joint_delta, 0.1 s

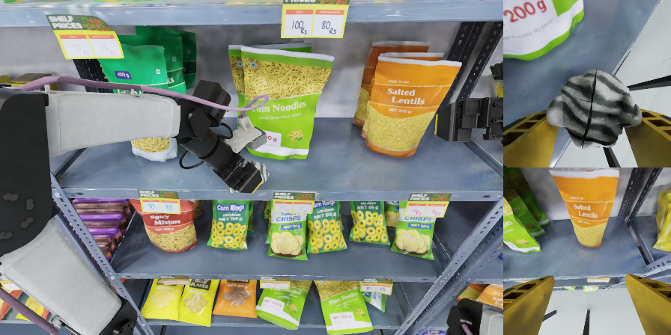R joints -19 51 64 -48 -15 -9, 271 -327 203, 83 -1 -55, -2 -100 -1, 94. L joints -24 88 65 -36 19 24, 323 79 44, 32 -50 -81, -81 -59 4, 76. Camera -137 47 427, 79 3 -62, 2 -100 -1

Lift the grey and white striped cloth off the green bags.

L435550534561422413497
